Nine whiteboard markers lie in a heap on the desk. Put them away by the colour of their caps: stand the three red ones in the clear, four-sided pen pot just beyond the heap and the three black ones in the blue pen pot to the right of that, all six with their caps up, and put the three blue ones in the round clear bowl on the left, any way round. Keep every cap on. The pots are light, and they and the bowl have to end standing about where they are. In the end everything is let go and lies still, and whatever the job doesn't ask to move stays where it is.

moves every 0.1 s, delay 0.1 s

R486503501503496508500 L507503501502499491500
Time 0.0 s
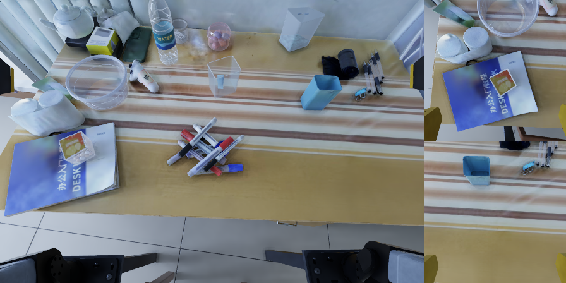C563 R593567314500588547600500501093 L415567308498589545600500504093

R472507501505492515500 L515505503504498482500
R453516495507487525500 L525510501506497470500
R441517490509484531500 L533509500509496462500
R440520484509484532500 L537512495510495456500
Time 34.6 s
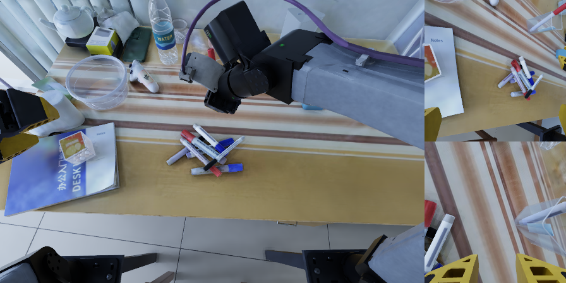C563 R503604333467584543529466589026 L429587302550570551574435516093

R519508444487462459500
R521515445487462456500
R523519447487463454500
R525517448487463454500
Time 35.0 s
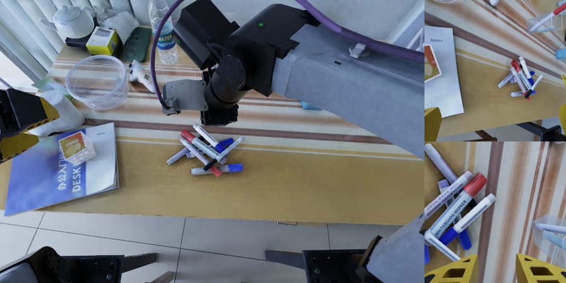C563 R500603317484595526478470593026 L429587302550570551574435516093

R522514453489464456500
R519513456490465458500
R513519459493472466500
R508523462495478473500
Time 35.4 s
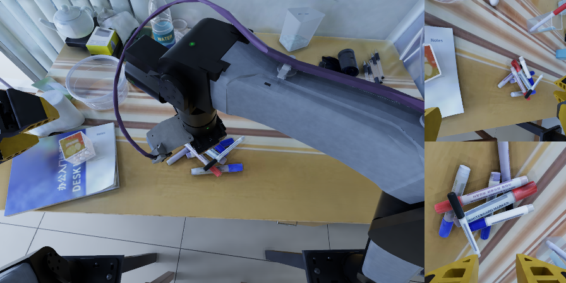C563 R496607305505598521441486579026 L429587302550570551574435516093

R515524472496489481500
R522524483496496485500
R527519492496500487500
R522511498498501490500
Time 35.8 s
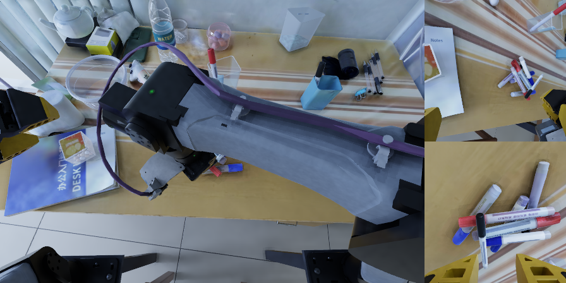C563 R496614297513597519432495573026 L429587302550570551574435516093

R517504501499501493500
R518503501499501492500
R519503500499501492500
R519503500498501492500
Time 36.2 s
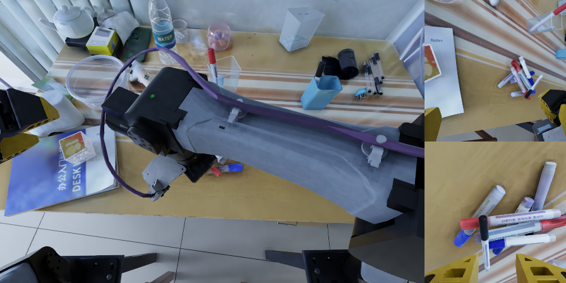C563 R496614297512597519432494573026 L429587302550570551574435516093

R518503499498501492500
R516502498498500493500
R513502496498500494500
R509501496498499496500
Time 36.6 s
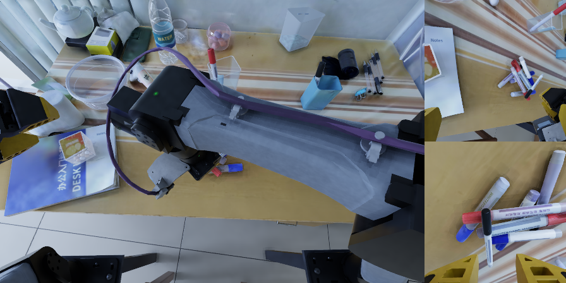C563 R499615298517597519433497574026 L429587302550570551574435516093

R505499497
R502499498
hold
hold
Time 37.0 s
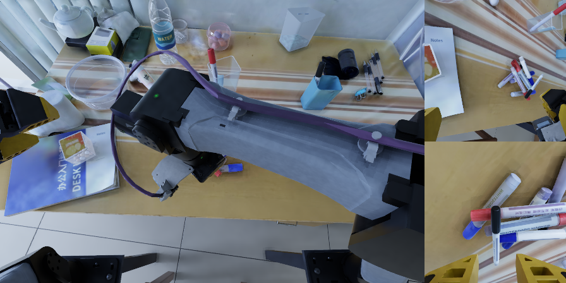C563 R500615297519597518433500574026 L429587302550570551574435516093

R499498500
R499498500
hold
R499498500
R499498500
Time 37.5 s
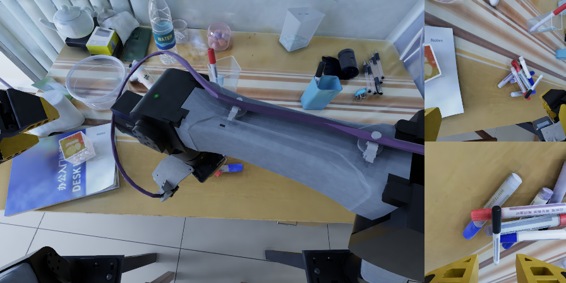C563 R500615297519597518432500574026 L429587302550570551574435516093

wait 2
R496505505501501503500
R494511510503501505500
R494523513503501505500
R492530515504500507500
R492529513504500507500
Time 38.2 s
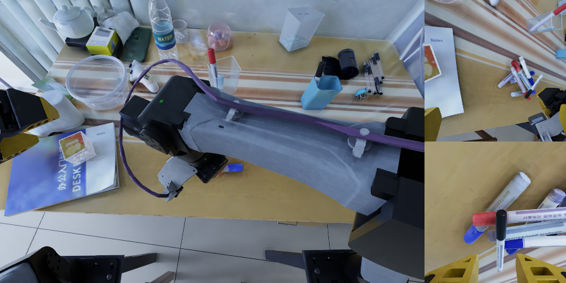C563 R503622298522596516433502574026 L429587302550570551574435516093

R493526512504500506500
R492517508503499505500
R493511503502499503500
R493506503502499503500
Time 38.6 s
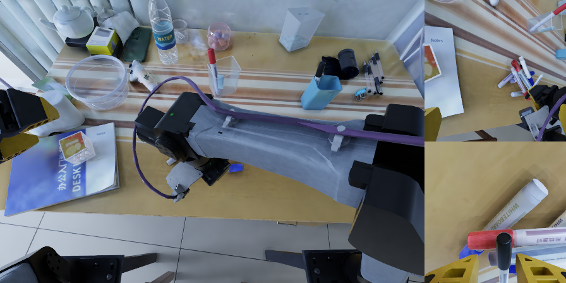C563 R505629298522596516433503574026 L429587302550570551574435516093

R492504503502499503500
R491503503502499503500
R491502504503500504500
R491502504503500504500
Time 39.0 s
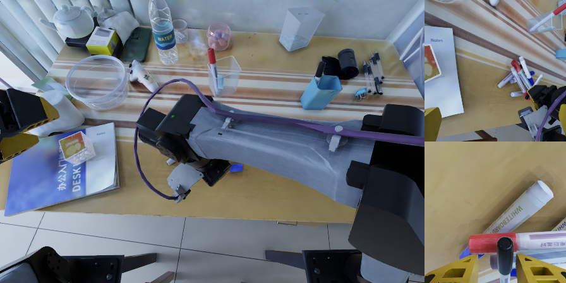C563 R505629298522596516433503574026 L429587302550570551574435516093

R491502504502500503500
R492500503502500503500
R494500503
R495500503
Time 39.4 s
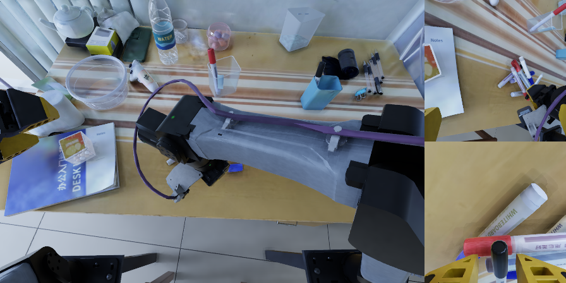C563 R504630299520596517433501574026 L429587302550570551574435516093

R497500502
hold
hold
hold
R499499501500500500474
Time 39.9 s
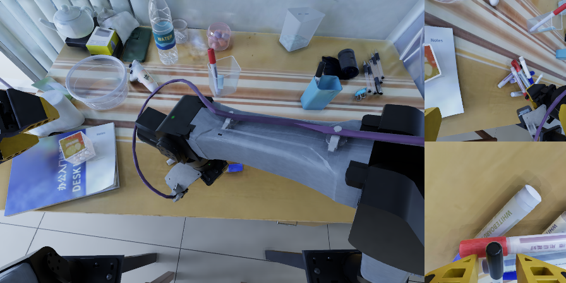C563 R503630299519597517433500574026 L429587302550570551574435516093

R499499501500500500474
R499500501500500500489
R499500500500500500489
R500500500500500500490
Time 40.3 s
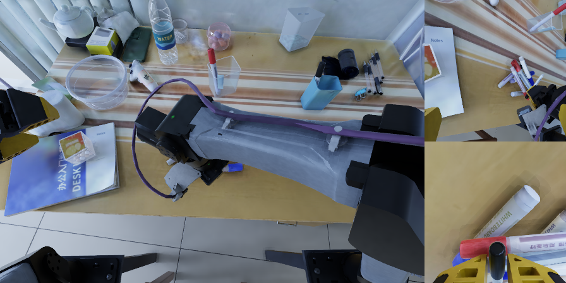C563 R503630299519597518433500574012 L429587302550570551574435516093

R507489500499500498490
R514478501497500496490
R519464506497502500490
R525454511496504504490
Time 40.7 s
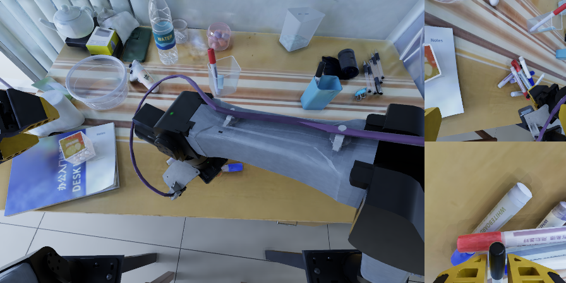C563 R503626301518597518433499574012 L429587302550570551574435516093

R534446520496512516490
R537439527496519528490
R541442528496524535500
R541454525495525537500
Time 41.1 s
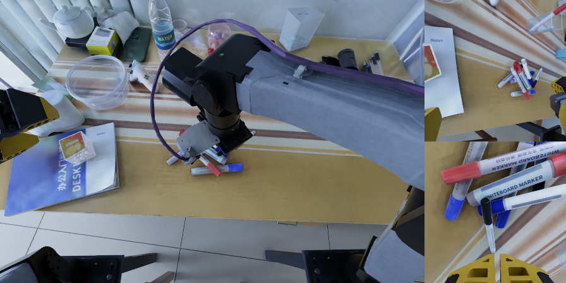C563 R516608314501598517452485586000 L429587302550570551574435516093

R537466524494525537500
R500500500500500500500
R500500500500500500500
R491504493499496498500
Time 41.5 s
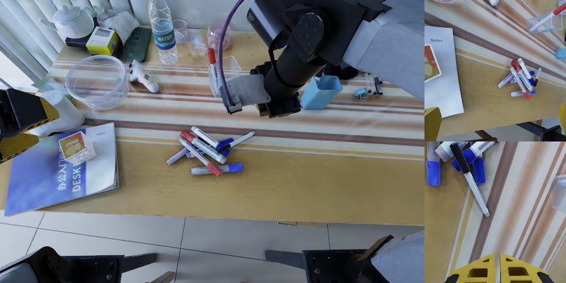C563 R523601319488598519467478592000 L429587302550570551574435516093

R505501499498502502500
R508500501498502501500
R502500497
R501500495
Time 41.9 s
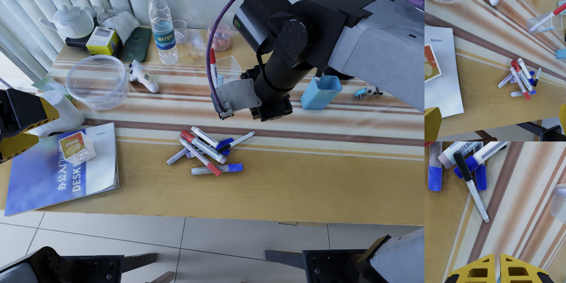C563 R525601320488598518469479593000 L429587302550570551574435516093

R501500495
R496506488495494498530
R491511480492488495530
R484520474488481492519
R476528470485476489500
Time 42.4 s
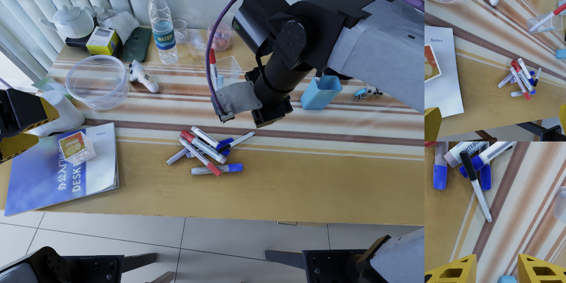C563 R524602317491598515462483591030 L429587302550570551574435516093

R470533475485477489500
R469533478487480490500
R479526485491489494500
R489520490494496497500
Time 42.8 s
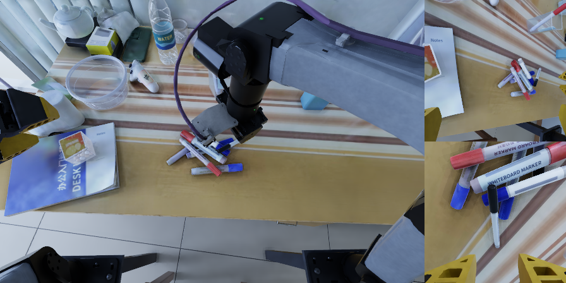C563 R515611312498600504444496583030 L429587302550570551574435516093

R497512494496499499500
R498510495497500500500
R498510495497500499500
R499510495497500499500
R499510495497500500500
R499510495497500499500
R498509496497500500500
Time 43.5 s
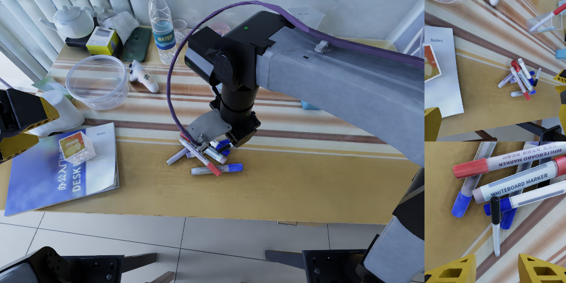C563 R514613311500600502442498582030 L429587302550570551574435516093

R497507498
R498506498
R499505498
R499502499
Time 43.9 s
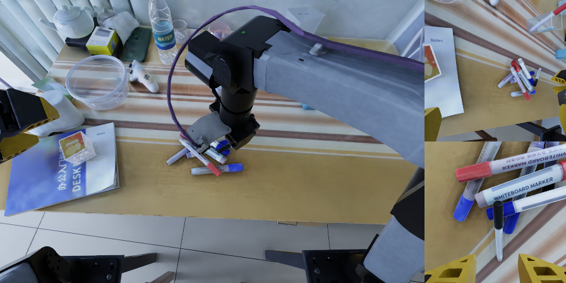C563 R513615310500600500442500582030 L429587302550570551574435516093

hold
hold
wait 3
R493505502502499501500
R486510504504497503500
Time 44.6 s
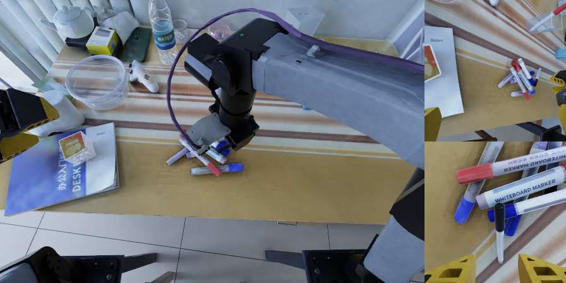C563 R513615310499600500442500582030 L429587302550570551574435516093

R483522504504496503500
R485532503504496502500
R493535503502498500500
R498533503501499500500
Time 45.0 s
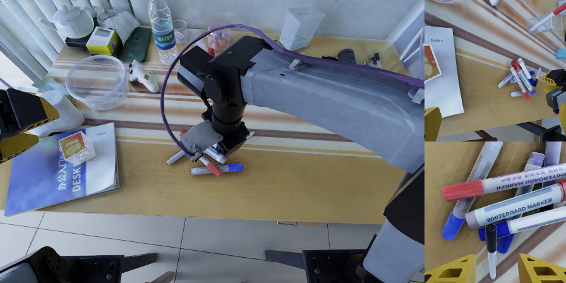C563 R509622310498600501440497580030 L429587302550570551574435516093

R503522503500500499500
R506515502500501498500
R506508502
R506505502
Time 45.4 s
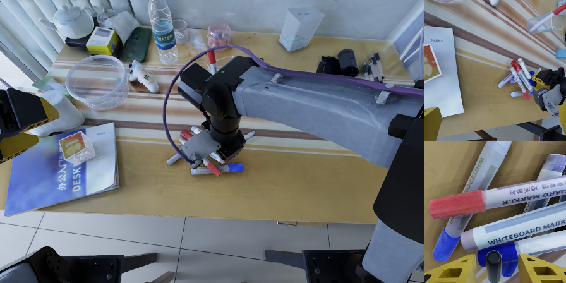C563 R509630309499600500439499580030 L429587302550570551574435516093

R505503502
R505501503
R505501503
R504501502
R504501502
R503501502
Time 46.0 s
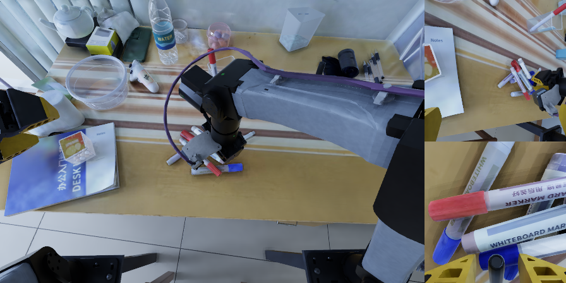C563 R509630309499600500439500580030 L429587302550570551574435516093

R503500502
R502500502
R501500502
hold
hold
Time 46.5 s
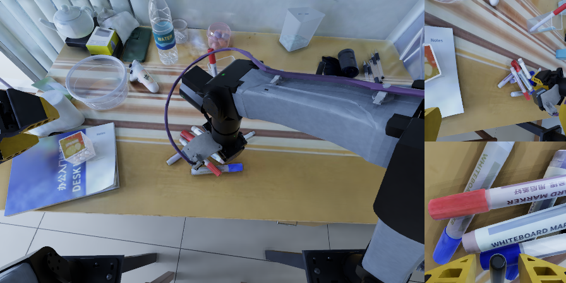C563 R510630309500600500440500580030 L429587302550570551574435516093

hold
hold
R500499500500500500470
R500499500500500500470
R500499500500500500490
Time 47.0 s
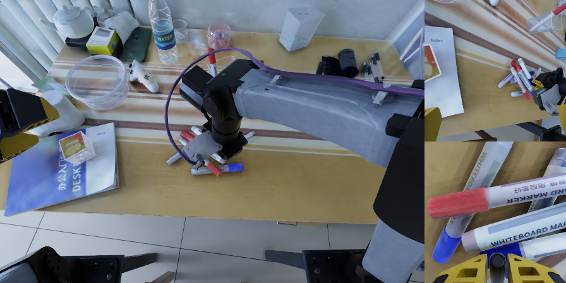C563 R510630309500600500440500580012 L429587302550570551574435516093

R500499500500500500490
R500499500500500500490
R507489498497500499490
R514478496495500497490
R518461501495503501490
R518446506496505505490
R523436517497514517490
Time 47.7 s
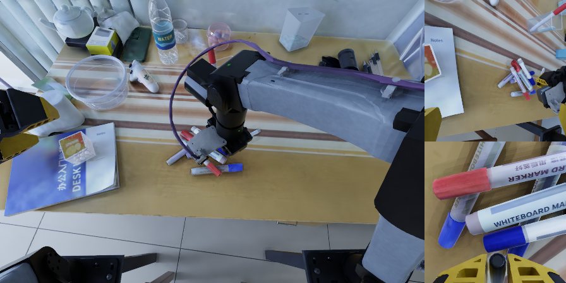C563 R513627311502600498443502582012 L429587302550570551574435516093

R527426523499522527490
R534424527500528533490
R534428528500531536490
R533438525498531536490
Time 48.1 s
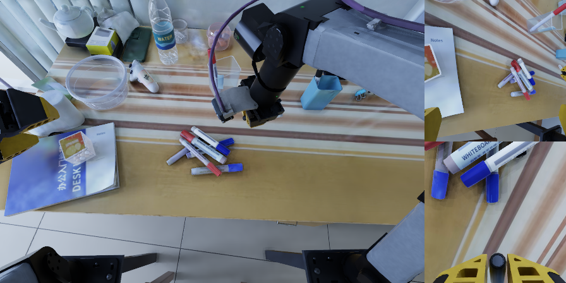C563 R528607325476597503473490596012 L429587302550570551574435516093

R532444526498531536490
R533447528499531536490
R533444532501532536490
R534441536503532536490
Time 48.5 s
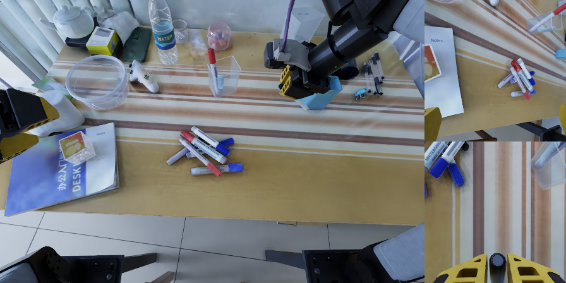C563 R546597336453587513515493599012 L429587302550570551574435516093

R535438539505533536490
R537434543508533536490
R539431547510533535490
R541431547512532533490
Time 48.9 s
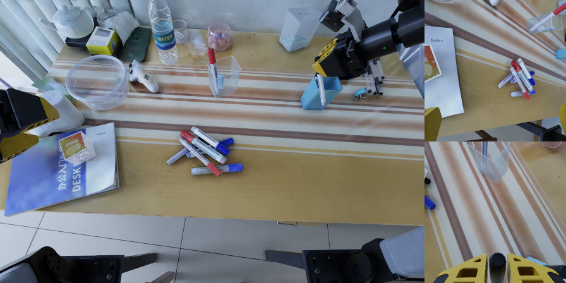C563 R564588349440573534555506583012 L429587302550570551574435516093

R542432547512531532490
R538440542512526527490
R535447538512522523490
R520462526511513515490
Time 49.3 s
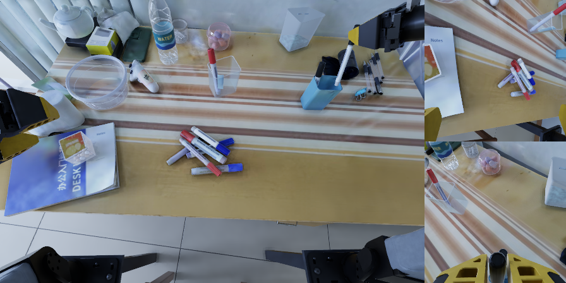C563 R580579361441557557578520559012 L429587302550570551574435516093

R508477517509505509490
R498483510508500505490
R494487506507498504490
R493488505507497503490
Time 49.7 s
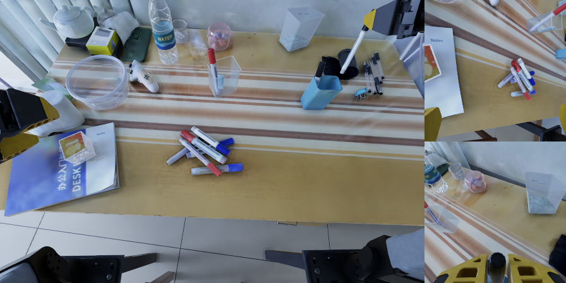C563 R584575364443552564581523553012 L429587302550570551574435516093

R493489504506496502490
R493488503506496502490
R493488503507496502490
R494489503506496502490
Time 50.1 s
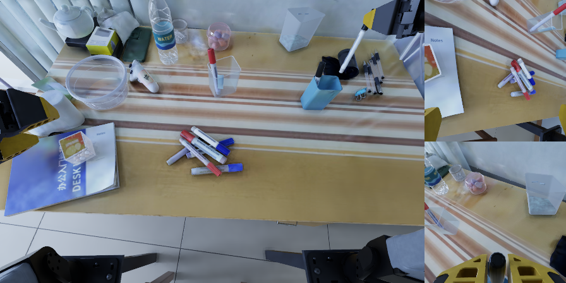C563 R584575365442551564581523554012 L429587302550570551574435516093

R496491502504497501490
R497495501
R499497500
R500497501
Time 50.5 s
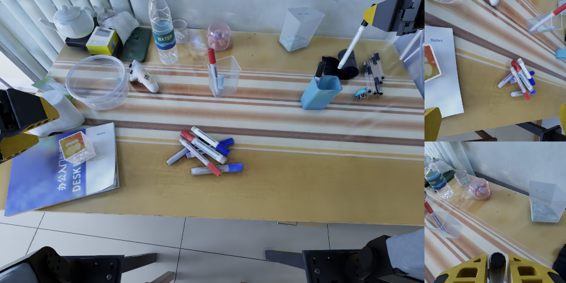C563 R583573365440548564579523557012 L429587302550570551574435516093

R501498501
R501498501
R501498501
R501498501
R500498501
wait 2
